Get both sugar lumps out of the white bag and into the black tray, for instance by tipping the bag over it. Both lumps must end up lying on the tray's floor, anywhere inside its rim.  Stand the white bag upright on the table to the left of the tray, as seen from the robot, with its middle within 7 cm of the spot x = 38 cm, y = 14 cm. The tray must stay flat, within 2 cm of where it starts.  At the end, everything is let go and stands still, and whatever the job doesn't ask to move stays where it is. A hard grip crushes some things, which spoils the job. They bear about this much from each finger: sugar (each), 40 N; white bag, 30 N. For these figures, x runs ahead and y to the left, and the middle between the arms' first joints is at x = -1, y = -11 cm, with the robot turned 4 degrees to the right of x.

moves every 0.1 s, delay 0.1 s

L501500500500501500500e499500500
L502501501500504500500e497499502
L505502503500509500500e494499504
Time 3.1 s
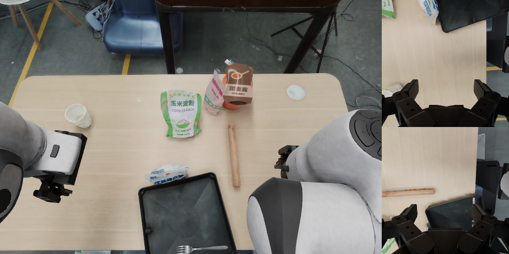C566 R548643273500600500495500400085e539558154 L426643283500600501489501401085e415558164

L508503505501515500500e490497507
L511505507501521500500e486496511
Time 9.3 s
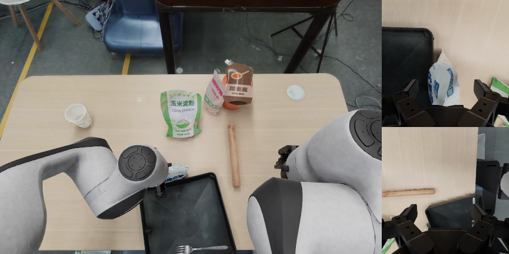C566 R548643273500600500495500400085e539558154 L470693292499599515478485596085e418553218

L500502494
L501501495
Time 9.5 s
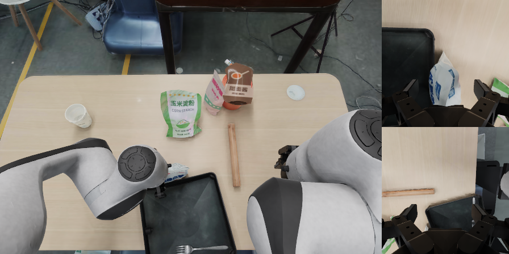C566 R548643273500600500495500400085e539558154 L470693292499599515478486596085e418553218

L501500497
L502499498
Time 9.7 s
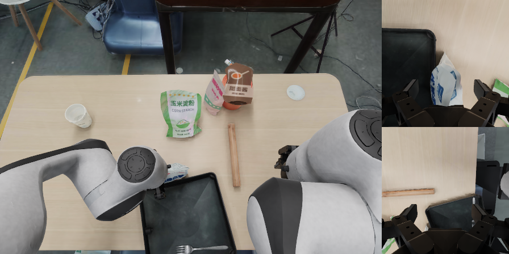C566 R548643273500600500495500400085e539558154 L470693291499599514477486596085e418553218

L502499499
hold
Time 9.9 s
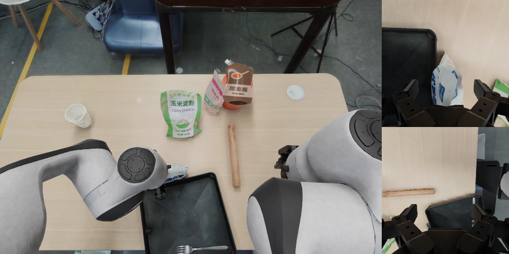C566 R548643273500600500495500400085e539558154 L470693291499599514477486596085e417553218

hold
hold
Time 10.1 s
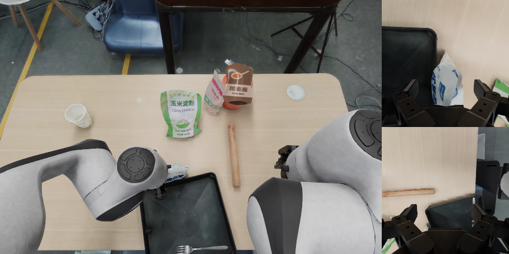C566 R548643273500600500495500400085e539558154 L470693291500599514477486596085e417553218

hold
hold
L499500500500501500460
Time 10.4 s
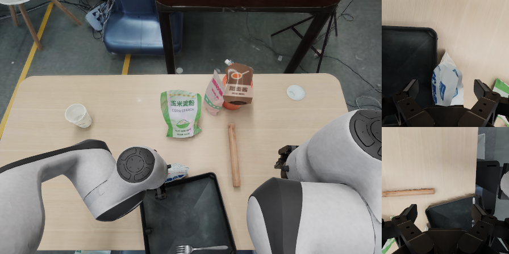C566 R548643273500600500495500400085e539558154 L470693291500599514476487596085e417553219

L499500500500501500460
L499500500500501500460
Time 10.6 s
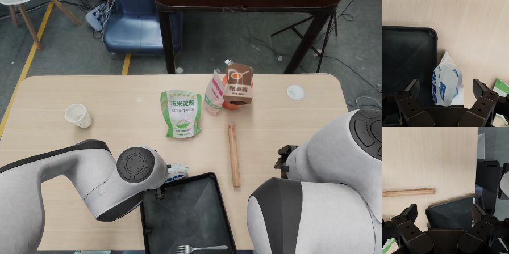C566 R548643273500600500495500400085e539558154 L470693291500599514476487596077e417553219

L499500500500501500460
L499500500501501500460
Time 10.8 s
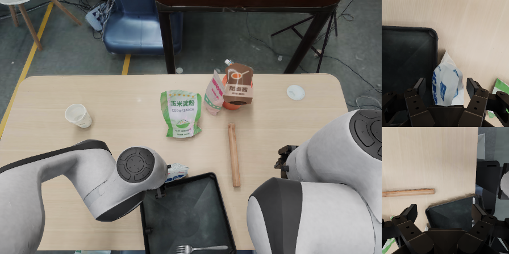C566 R548643273500600500495500400085e539558154 L470693291500599514476487596055e417553219

L499500501501501500466
L500500501501501500475
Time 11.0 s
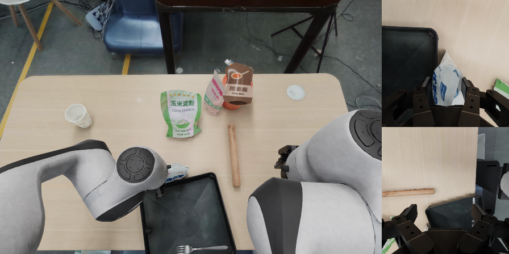C566 R548643273500600500495500400085e539558154 L470693291500599514476487596037e417553219

L499499501501501500484
L499499501501501500493
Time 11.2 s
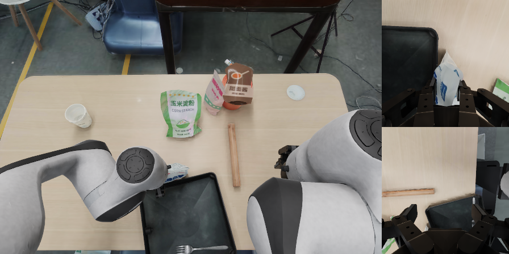C566 R548643273500600500495500400085e539558154 L470693291500599514476487596024e417553219

hold
hold
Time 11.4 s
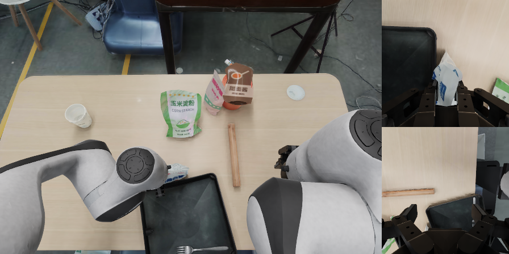C566 R548643273500600500495500400085e539558154 L470693291500599514477486596021e417553219

hold
hold
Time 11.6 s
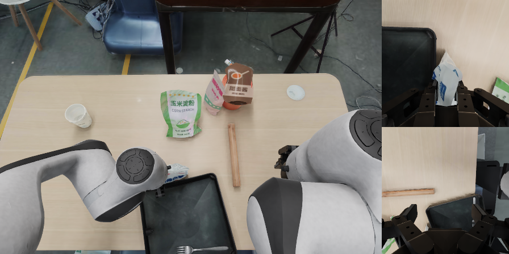C566 R548643273500600500495500400085e539558154 L470693291500599514478486596021e417553219

hold
hold
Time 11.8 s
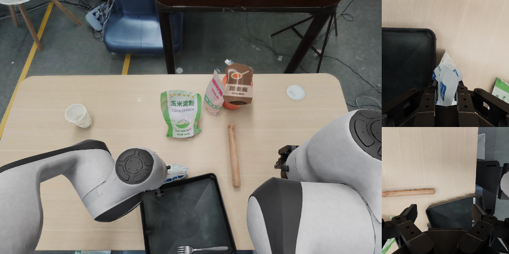C566 R548643273500600500495500400085e539558154 L470693291500599514478486596021e416553219

hold
hold
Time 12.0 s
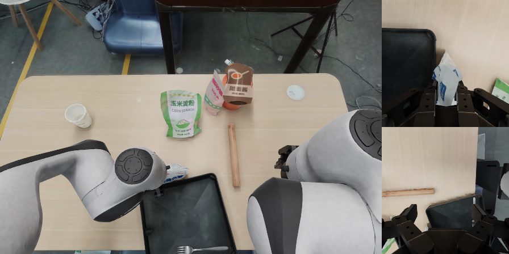C566 R548643273500600500495500400085e539558154 L470693291500599514477486596021e416553218

hold
hold
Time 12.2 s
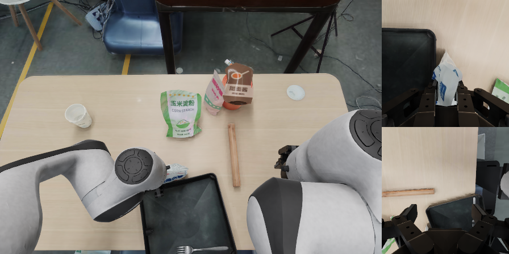C566 R548643273500600500495500400085e539558154 L470693291500599514477486596021e416553218

hold
hold
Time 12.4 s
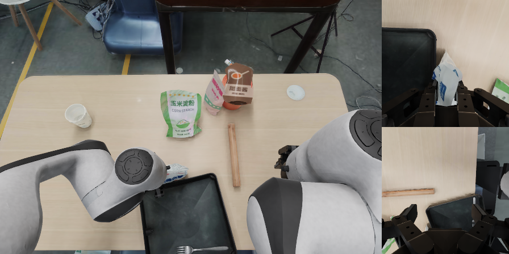C566 R548643273500600500495500400085e539558154 L470693291500599514477486596021e416553218

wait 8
L501496501
L500492501
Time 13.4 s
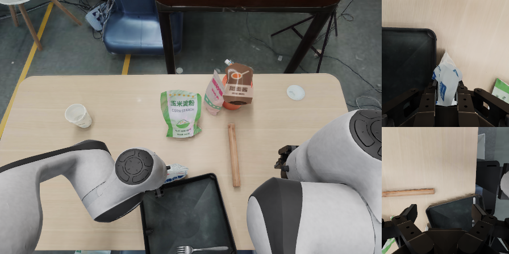C566 R548643273500600500495500400085e539558154 L470693291500599514477486596021e416553218

L500480501
L499470501
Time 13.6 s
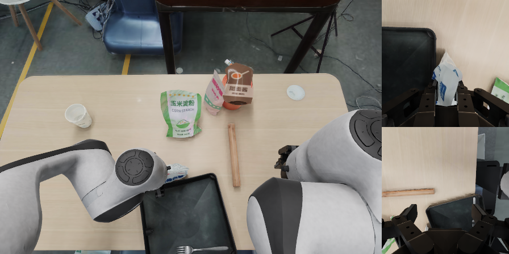C566 R548643273500600500495500400085e539558154 L470693291500599515477485596021e415553218

L499457501e431509496
L499449500e424513494
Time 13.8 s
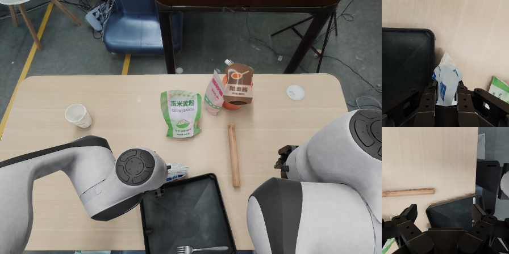C566 R548643273500600500495500400085e539558154 L470688291499599516478484596021e408553217

L499459498
L499473496498499498500
